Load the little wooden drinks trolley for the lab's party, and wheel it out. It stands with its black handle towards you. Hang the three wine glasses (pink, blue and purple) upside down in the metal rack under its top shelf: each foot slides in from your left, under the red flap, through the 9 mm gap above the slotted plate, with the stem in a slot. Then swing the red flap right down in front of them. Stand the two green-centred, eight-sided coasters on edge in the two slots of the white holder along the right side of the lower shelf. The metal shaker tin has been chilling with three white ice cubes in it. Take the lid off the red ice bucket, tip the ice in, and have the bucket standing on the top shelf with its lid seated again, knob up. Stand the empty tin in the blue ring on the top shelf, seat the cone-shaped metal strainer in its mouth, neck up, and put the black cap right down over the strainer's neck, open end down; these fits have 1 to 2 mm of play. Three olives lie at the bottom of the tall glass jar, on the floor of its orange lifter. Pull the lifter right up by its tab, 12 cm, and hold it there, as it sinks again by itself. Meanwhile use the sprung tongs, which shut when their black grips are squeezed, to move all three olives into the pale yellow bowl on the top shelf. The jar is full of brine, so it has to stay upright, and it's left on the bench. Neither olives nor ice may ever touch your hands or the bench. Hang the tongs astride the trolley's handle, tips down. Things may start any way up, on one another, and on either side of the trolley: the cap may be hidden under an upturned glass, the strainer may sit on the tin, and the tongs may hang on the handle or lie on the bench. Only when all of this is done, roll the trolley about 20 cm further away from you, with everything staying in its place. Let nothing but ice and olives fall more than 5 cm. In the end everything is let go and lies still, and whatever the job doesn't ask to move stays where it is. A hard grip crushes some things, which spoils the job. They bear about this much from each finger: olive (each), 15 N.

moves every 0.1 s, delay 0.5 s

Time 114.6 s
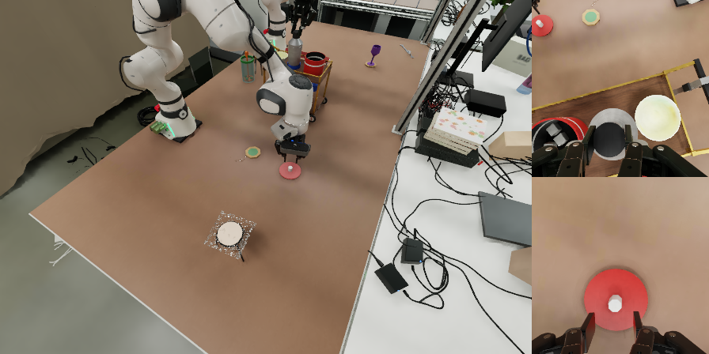C552 R526677406500600500403500524045e439544452 L537602528476594475429501570034e543539665

L501505502
L501505502
L501498502
L501491502
L501483502
L501474501
L502470500
L502469500
L502475500
L502482499
L502487499
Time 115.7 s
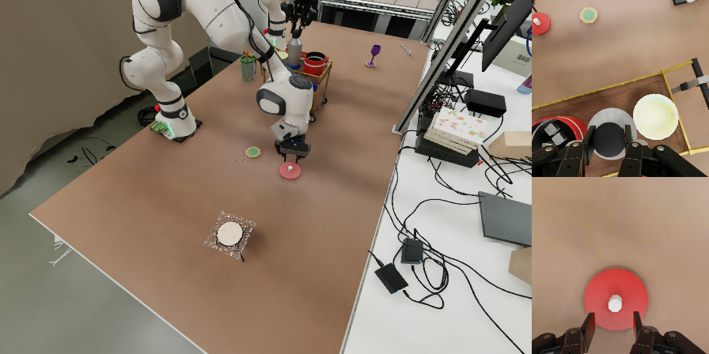C552 R526677406500600500403500524045e439544452 L536601528476594476429499571034e543539665

L502490499
L503491499
L503490500
L502491500
L501493501
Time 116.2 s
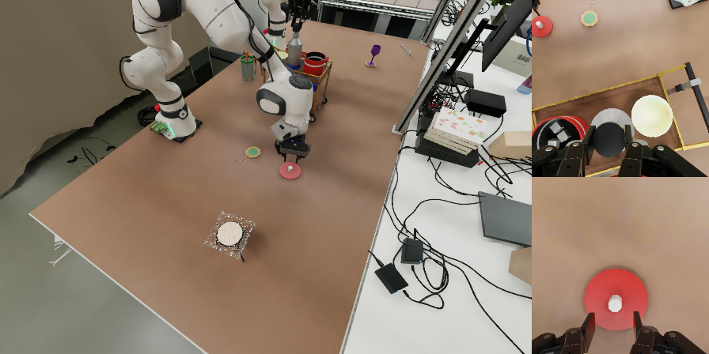C552 R526677406500600500403500524045e439544452 L536596529476594477429499571034e543540664

L501496502
L500498503
L500499503
L500500503
L500500503
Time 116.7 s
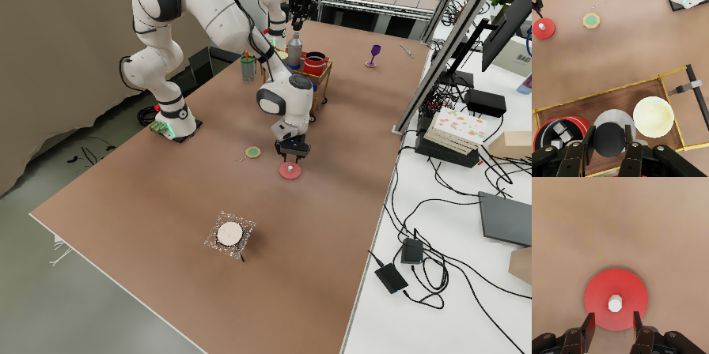C552 R526677406500600500403500524045e439544452 L537594528476594476429500570034e543540664

L500500503
L500500503
L500500502
L500501502
L500502502
L501502502
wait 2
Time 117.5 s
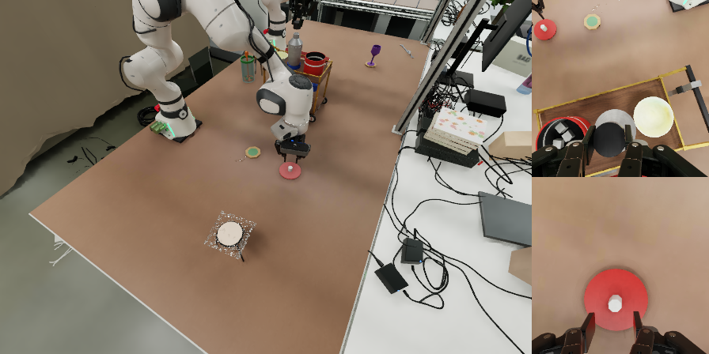C552 R526677406500600500403500524045e439544452 L537593528476594475429500570034e543540664

hold
L499499498
L498499498
L498499498
L499500499496500504490
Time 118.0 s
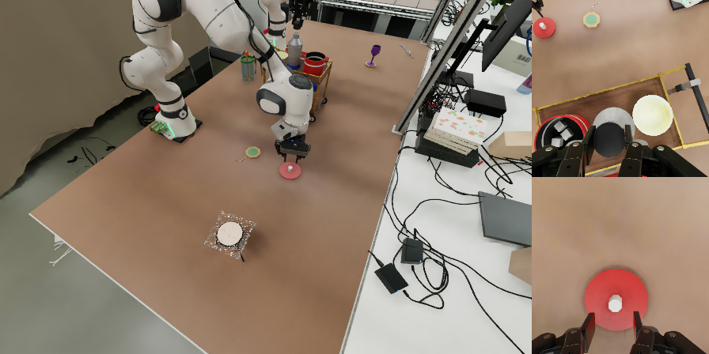C552 R526677406500600500403500524045e439544452 L537594529476594476429500570034e543539665

L499501499493500507490
L501502500490500510490
L503503503488501512490
L503503504486501512490
L503503505486500512490
L502503505486500512490
L501503505486500511490
